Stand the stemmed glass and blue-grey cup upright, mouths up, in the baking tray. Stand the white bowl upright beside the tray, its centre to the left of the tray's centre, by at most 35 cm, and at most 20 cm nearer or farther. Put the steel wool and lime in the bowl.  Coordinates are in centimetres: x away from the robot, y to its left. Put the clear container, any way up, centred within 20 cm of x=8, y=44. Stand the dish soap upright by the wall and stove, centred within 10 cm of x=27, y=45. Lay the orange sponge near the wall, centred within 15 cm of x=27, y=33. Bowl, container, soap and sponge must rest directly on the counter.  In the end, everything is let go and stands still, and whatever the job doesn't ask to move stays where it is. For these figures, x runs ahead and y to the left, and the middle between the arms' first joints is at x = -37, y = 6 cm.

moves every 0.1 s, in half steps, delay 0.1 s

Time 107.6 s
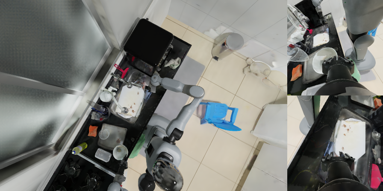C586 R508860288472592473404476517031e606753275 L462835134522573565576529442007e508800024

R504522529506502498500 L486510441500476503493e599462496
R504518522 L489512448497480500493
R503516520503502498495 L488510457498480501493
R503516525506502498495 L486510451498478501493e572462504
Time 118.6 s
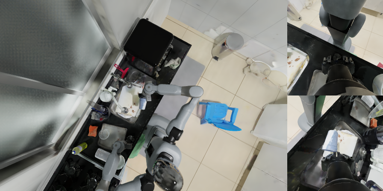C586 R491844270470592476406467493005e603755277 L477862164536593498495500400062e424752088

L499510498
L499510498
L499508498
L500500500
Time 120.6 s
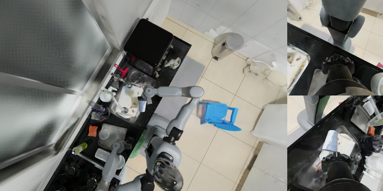C586 R488840262466591475410461479005e603756277 L476859163536593498496500400037e425751087

R481478454506480511494 L497466500
R482478456505478514494 L498466494
R476476448506472518494e503506500 L496456488
R485482459501480512494 L496468495
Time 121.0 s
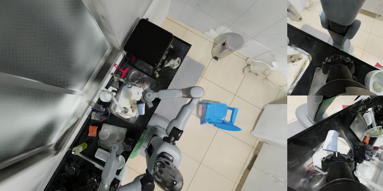C586 R484836252461588473420453463005e604757277 L475852162536593498496499400037e426748083

R486486461500480513494 L496472491
R479482451499472518494 L494464482
R487488465498482511494 L496474491e511476482
R490490473497484510494 L494482489e512476486
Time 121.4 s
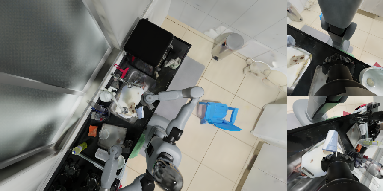C586 R481832243457583465433445451005e604757277 L474846160536593498496500400036e428745078

R485488466498480514494 L493482480
R486488468498482514494 L492482483
R493494480498490507494 L498490491
R495496486499492506494 L498492491
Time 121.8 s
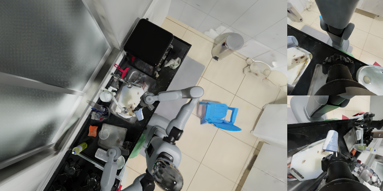C586 R478829236455579459444439444005e603757277 L472843157535593498496500400036e431742074

R494494485500490507494 L497492490e510480493
R492494483499490506494 L498494491e511476494
R494496485499490506494 L498494494
R494496489501492504494 L501494494
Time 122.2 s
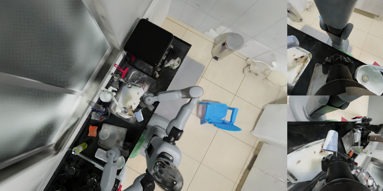C586 R477828232454576455451436441005e602756278 L471842155535593498496500400036e432740073

R494496492501494504494 L500494493
R494494492499494506494 L500494493
R496496491498494504494 L501496494e508482497
Re496490501 L502498496e506482501
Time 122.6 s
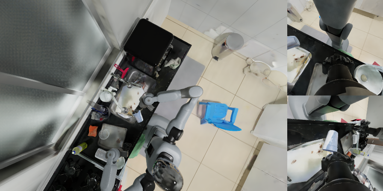C586 R476827230454575452456434439005e601755278 L471841154536593498496500400036e433740071

hold
R499502506
R499500506
R501500504
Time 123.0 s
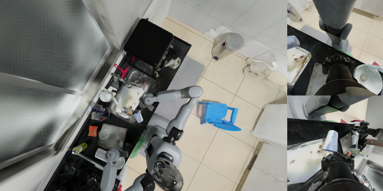C586 R476827229454574451457433439005e601754278 L471841154536593498496500400036e433738072

R500500503
hold
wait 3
R497500492502496503494 L496498495498498501490
R492498486505494506494 L491498492495496504490
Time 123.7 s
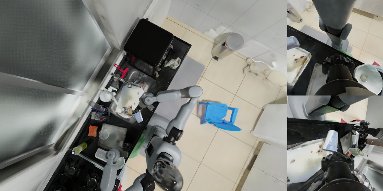C586 R476827230454574452457433439005e601754278 L471841154536593498496500400036e434738071

R486494471510488513494 L483496480489490508490
R481492457514482519494 L477494472487486512490
R479490448515478524494 L475492466484484515490e516458505
R478490444515478524495 L471492461481480514490e518450511
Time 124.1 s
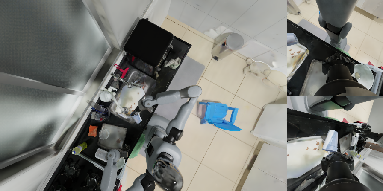C586 R472826224450573453471435430005e598751279 L467840150530595494504492400036e435735071

R477490442515478524495e466466505 L467492459480480517490
R477490442517476522495e462462506 L467492459480480517490
R481494444517478522495 L469492461479482515490
R478490444515478524495 L469492461479482515490e520448527
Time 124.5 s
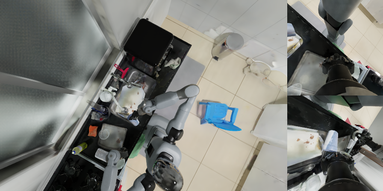C586 R467824214444569454494442419005e591746280 L461838142520596483520479404036e438726074

R480490443515476524495 L468492464482480516490e526440528
R477490445517476522495 L465490463483480518490
R478492444517478522495 L469492465491480512490
R478490444518478524495 L473494467499482506490e531476475
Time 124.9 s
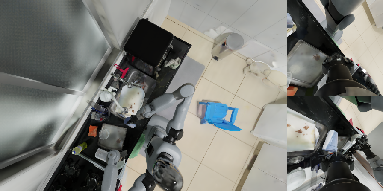C586 R462823204440565453517453413005e582741281 L455837134513596474536471411036e442718076

R480492443515476524495 L477498469510482500490e540488440
R480494443513476525495 L479498471519484498490
R479500445513480525495 L484500472524486495490
R479504445513480525495 L488500474527486493490
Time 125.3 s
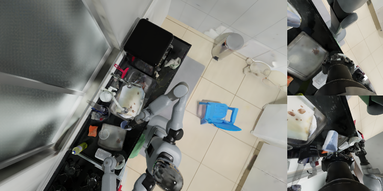C586 R457821194436559451539470413005e570737282 L450836128515598485546479414036e450720062

R481508444513480528495 L488502474528486494490e564560388
R478510447511482529495 L489502476528486494490e573558404
R479512448510482527495 L487506475524488495490
R477512449510482527495 L486512478520490493490
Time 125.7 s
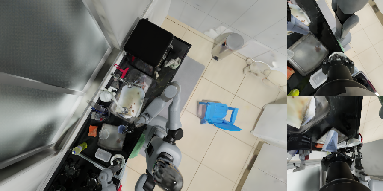C586 R453823183431550447555489418005e554738282 L448836123520598506553494416035e462732040

R477512449510482527495 L486522481512492496490e537490483
R477512449511482529495 L483532480507494500490e521468502
R478516454511484524495 L490536480
R480522460507486520495 L491538484
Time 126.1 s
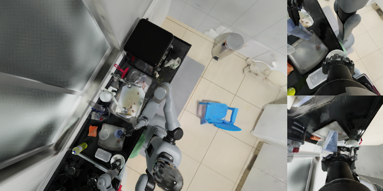C586 R448826173429540442566509426005e538742280 L445841119522596515557500418035e469734035

R483528473505492514495 L496538491
R485536484503496508495 L497536492
R492530489 L498530497
R495528496 L498526497
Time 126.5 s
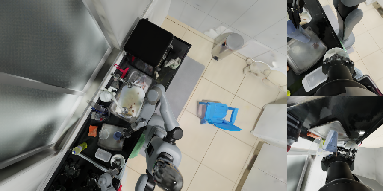C586 R445832168429536439569518430005e528748278 L445848118522596515557500418035e467737034

R497518500 L499520498
R498510501 L498514497
L498508497
Re506510505 L498504497
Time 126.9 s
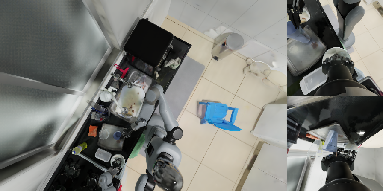C586 R445835168430536439570518430005e526751278 L445852118522596515557500418035e466739034

R500498500500500500520e506508505 L499502498500498500517
R499496498498502501520 L499502498500500500517
R499498498498500501517 L498500497500500500514
R502500496499498498505
